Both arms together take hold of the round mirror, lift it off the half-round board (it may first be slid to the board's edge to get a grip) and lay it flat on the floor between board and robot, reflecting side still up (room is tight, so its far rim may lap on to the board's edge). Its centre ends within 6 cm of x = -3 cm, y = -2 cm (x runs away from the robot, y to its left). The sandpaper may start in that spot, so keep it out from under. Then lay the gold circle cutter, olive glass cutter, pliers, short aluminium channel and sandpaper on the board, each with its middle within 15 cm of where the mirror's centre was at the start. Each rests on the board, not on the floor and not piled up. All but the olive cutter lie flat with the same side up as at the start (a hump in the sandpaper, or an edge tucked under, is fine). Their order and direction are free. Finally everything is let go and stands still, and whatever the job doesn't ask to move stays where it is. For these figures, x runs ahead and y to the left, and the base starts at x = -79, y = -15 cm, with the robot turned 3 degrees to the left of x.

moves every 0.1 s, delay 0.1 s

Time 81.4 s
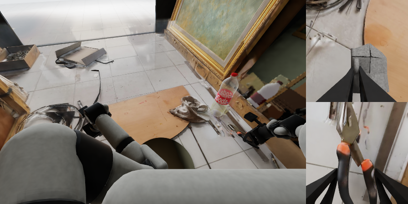C546 R627664347484595527587501549063e618569263 L431651348470591529568499573008e500599279

hold
hold
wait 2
R495502503500499501490e498504501
R480505511501496504490e494511504
R458507523503492507490e487519509
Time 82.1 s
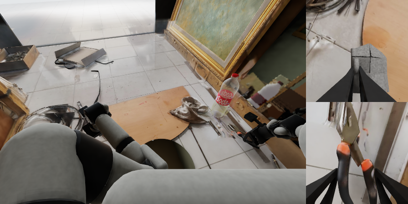C546 R625665344483595526587501550063e616570260 L430651345470591529569499573008e499599276

R434507534505487511490e480526515
R417503542506483512490e473530520
R405497546506481513490e466531525
R398489548506480513490e462528529
R397482546506480512490e459523531
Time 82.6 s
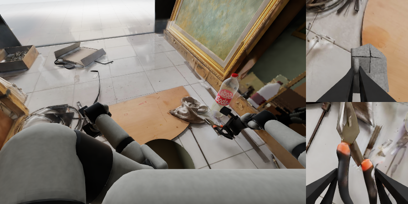C546 R593667359462589525571511569063e604582268 L430651345470591529569499573008e499599276

R403476541506480510490e460518530
R415474533505482507490e463512527
R433476525504486505490e470507522
R457483516503491504490e481503514
R480493506502496502490e492502506
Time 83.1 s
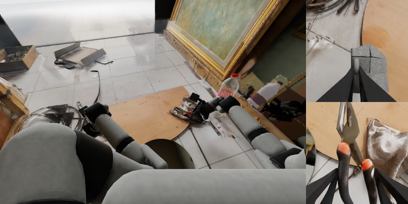C546 R554657375445582519547512587063e588589279 L430651345470591529569499573008e499599276

R494500501
R498502500
R497502499
R497500500
R497500500
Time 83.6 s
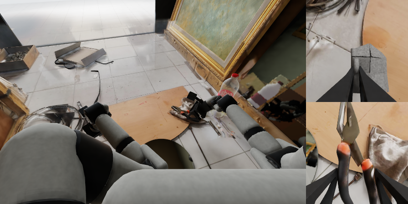C546 R552656375444581518546512588063e586589281 L430651345470591529569499573008e499599276

R497500500
R497500500
hold
hold
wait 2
R495503502500501500490e496502502
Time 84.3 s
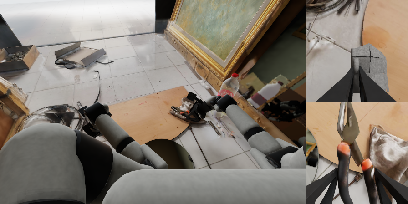C546 R551656375444581517546512588063e585590281 L430651345470591529569499573008e499599276

R484511503499504499490e485507504
R467520505498508497490e470513506
R448526505498510496490e455517507
R435525503498511495490e446517507
R432518501499511495490e442513507
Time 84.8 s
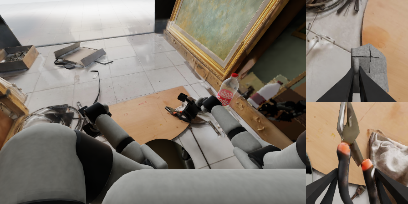C546 R540663379453585523556508582063e574593283 L430651345470591529569499573008e499599276

R435509500499510494490e443507506
R443499503500509494490e448501506
R454494502500507495490e458498505
R470495500500505498490e474498503
R487501497e489500500
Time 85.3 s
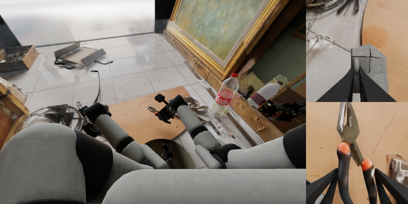C546 R513664380466589530568501573063e551595286 L430651345470591529569499573008e499599276

R498505496
R501507495
R501507495
R500506496
R500505497
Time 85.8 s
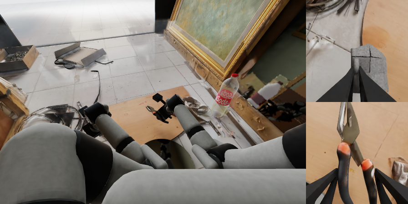C546 R512664380467589531569501572063e549595286 L430651345470591529569499573008e499599276

R500504498
R499502499
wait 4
R501513500
R501525500
R501528500
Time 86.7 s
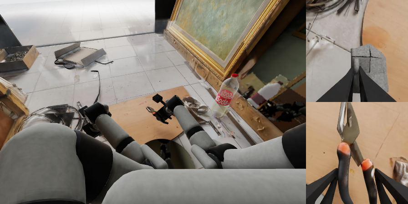C546 R512667380467589531570501572063e548595286 L430651345470591529569499573008e499599276

R500522501
R498513505
R496505509
R496504508
R497507506
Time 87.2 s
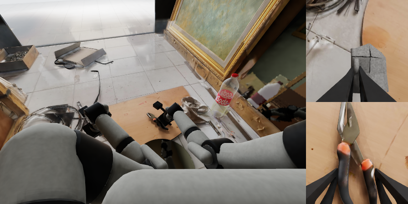C546 R512678378468590529570502571063e545592290 L430651345470591529569499573008e499599276

R498502506501499500514
R498498505501499500514
R500500501501500500511
R502503499
R502504497
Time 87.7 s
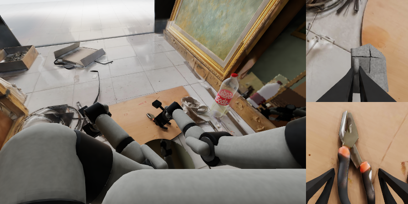C546 R511678381467589531570501572075e544589293 L430651345470591529569499573008e499599276

R502505497
R501504497
R501495499
R501488499
R502480498
R504475496
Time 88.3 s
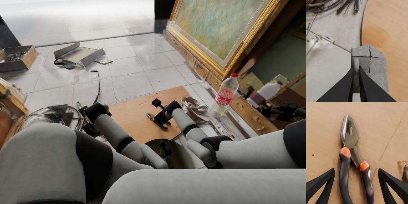C546 R511674381468589532570500572075e545591290 L430651345470591529569499573008e499599276

R506470493
R507467492
R506481494
R503497497
R501505496
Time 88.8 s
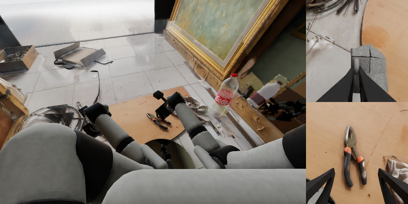C546 R513659381468589533570499571075e551596285 L430651345470591529569499573008e499599276

R500505496
R499504497
R499503497
R499503498
R499503498
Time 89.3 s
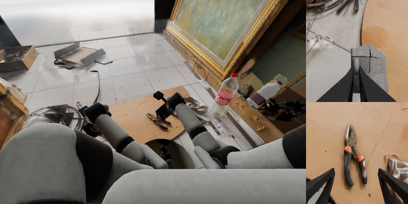C546 R513659380468589532570499571075e551596285 L430651345470591529569499573008e499599276

R500502499
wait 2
R518507499498503500500e506502499
R565520495494511498500e522505495
R626531490491521496500e542508488
R599523491494515496500e533506490
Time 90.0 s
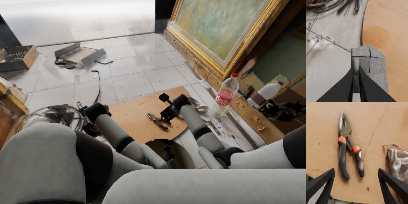C546 R527665378470591529576505565075e556597283 L430651345470591529569499573008e499599276

R611513486495517495500e538504487
R622499483497520498500e542501485
R605496489499517495500e534500489
R592491487500513493500e531497489
R550490492501508499500e518499492
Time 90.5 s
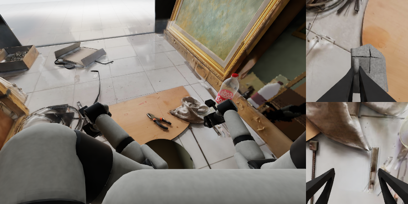C546 R585670370487595528593502537075e576598277 L430651345470591529569499573008e499599276

R540491496501506498500e513499495
R517495500501502497500
R496498504
R496497504
R500498503
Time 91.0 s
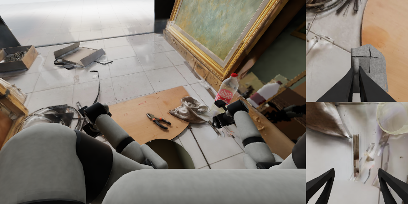C546 R596668368490595529595501532075e579597275 L430651345470591529569499573008e499599276

R500498503
R501499502
R500499502
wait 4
L500498507501503501492e497502500
L502489526506510503492e489505499
L510477551511520505492e479509497
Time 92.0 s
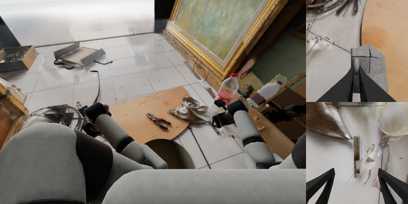C546 R596667368490595529595501532075e579597275 L430651347470590531571499571008e497600276

L521467568514529506492e468511497
L535465572514537507492e459511496
L551471563511543508492e452510494
L565485545506547508492e449507493
L569503521499547507492e447503492
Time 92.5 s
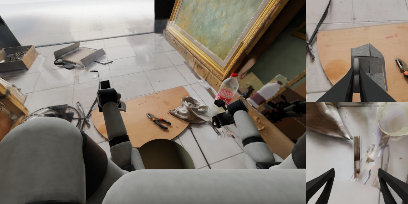C546 R596667368490595529595501532075e579597275 L450635379493577563599496516008e481603274

L564520497493545507492e447498493
L552531479489540507492e451495493
L535535468488532507492e458493494
L519533467488523506492e467493495
L507522477492514504492e479495498
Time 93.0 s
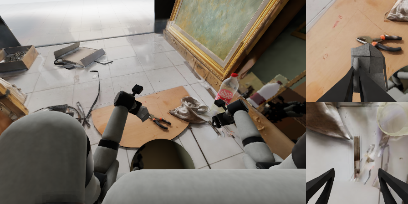C546 R596667368490595529595501532075e579597275 L480646374526585545586500449008e459602271

L501509492497506502492e491498500
hold
hold
hold
hold
